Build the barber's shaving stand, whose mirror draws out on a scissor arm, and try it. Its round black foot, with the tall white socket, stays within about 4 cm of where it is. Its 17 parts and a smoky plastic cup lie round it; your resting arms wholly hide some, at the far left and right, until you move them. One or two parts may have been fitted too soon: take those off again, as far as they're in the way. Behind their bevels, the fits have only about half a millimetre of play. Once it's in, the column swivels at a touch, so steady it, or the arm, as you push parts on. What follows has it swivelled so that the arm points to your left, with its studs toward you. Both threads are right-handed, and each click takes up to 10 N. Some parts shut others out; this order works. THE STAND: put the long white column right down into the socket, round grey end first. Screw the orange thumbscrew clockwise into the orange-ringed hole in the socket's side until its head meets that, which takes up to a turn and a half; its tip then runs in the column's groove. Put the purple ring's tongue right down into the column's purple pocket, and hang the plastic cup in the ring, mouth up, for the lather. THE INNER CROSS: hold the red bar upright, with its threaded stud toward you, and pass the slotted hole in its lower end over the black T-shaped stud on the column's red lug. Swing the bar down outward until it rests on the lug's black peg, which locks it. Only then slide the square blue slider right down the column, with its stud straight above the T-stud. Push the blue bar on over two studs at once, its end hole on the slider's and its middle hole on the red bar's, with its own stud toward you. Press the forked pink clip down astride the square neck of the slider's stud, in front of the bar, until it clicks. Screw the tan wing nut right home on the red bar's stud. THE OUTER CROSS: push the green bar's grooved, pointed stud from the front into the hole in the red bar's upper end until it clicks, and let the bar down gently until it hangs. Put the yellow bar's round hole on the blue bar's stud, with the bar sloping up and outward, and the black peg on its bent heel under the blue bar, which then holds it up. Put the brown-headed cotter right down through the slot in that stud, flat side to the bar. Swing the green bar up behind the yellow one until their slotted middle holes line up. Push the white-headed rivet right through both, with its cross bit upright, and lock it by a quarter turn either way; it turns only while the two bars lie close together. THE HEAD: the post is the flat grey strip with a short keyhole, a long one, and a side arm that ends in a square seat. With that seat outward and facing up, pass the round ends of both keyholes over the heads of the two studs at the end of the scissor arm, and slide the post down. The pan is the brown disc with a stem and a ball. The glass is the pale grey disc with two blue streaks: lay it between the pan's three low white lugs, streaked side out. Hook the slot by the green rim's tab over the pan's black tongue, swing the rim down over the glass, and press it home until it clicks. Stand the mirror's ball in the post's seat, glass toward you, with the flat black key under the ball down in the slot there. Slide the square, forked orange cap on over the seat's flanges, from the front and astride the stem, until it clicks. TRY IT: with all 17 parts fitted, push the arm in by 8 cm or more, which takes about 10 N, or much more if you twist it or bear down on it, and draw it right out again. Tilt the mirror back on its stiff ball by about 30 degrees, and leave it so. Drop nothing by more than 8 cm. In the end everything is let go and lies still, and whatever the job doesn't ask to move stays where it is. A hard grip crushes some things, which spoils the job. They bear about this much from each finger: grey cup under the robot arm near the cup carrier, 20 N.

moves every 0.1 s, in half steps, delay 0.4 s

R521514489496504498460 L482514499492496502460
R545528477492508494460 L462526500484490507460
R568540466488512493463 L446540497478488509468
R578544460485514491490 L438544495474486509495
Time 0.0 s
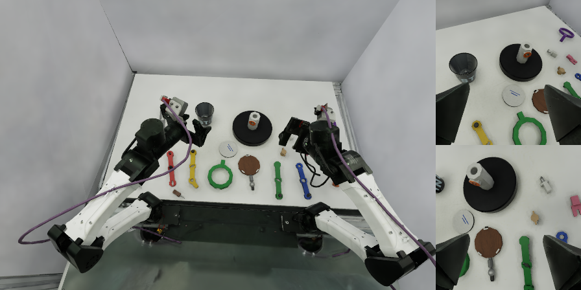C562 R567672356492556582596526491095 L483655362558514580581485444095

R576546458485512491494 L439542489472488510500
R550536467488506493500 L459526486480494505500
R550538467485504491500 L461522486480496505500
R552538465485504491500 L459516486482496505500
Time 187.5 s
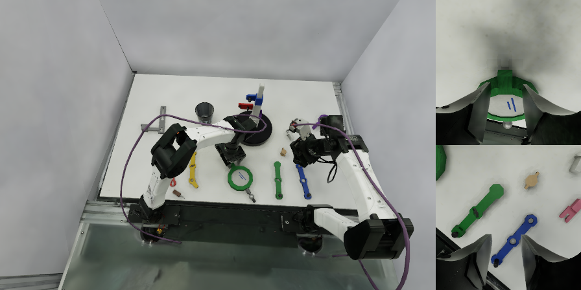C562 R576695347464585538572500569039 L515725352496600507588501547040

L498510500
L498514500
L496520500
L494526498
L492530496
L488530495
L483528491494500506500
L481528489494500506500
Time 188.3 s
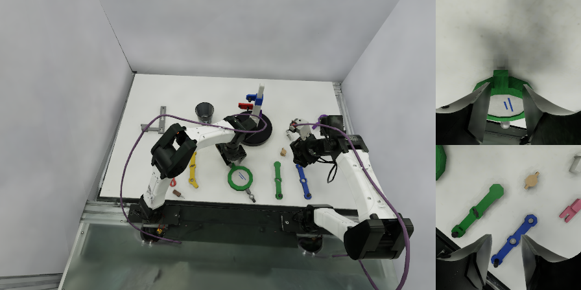C562 R576695347464585538572500569039 L516725353497600508588498547040

L481528489494500506500
L481528489494500506500
L483524491494500506500
L492516494
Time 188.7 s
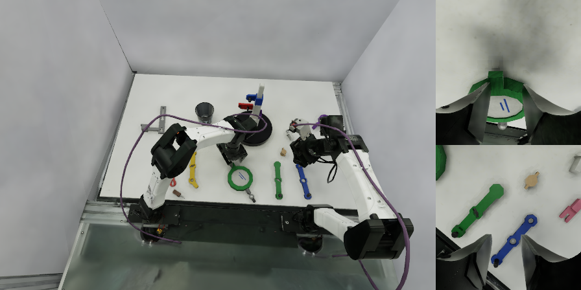C562 R576695347464585538572500569039 L517725354499600509588496547040

L496510496
L498508496
L498504498
hold
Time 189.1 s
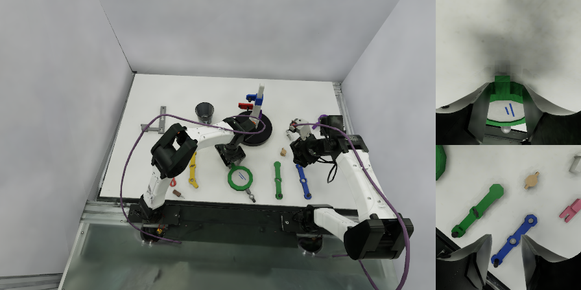C562 R576695347464585538572500569039 L515727353497600508588499547040

L500500498500500500461
L500500498500500500461
L500500498500500500474
L500498500500500500484
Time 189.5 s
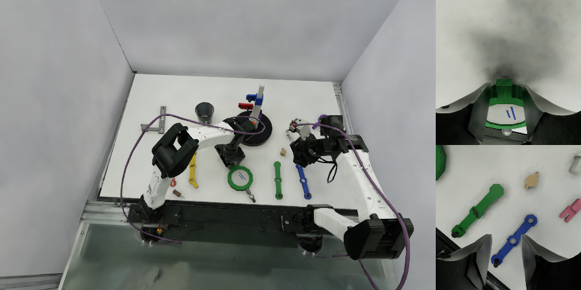C562 R576695347464585538572500569039 L515728353496600507588500547040

L500498500500500500484
L500498500500500500484
hold
hold
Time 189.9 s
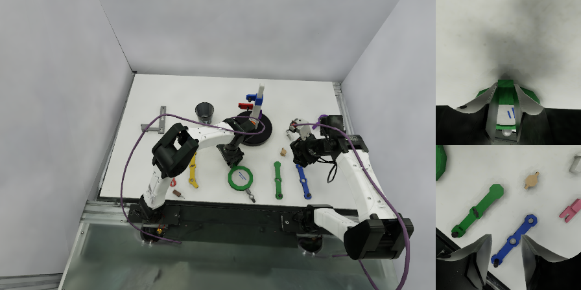C562 R576695347464585538572500569039 L515728353496600507588500547018

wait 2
L500494500
L502488500
L502482502
L502476502
L502476502
L504478502
L506478506
L508478506
L508478506
L508478506
L508480506
L506484506
L504488504
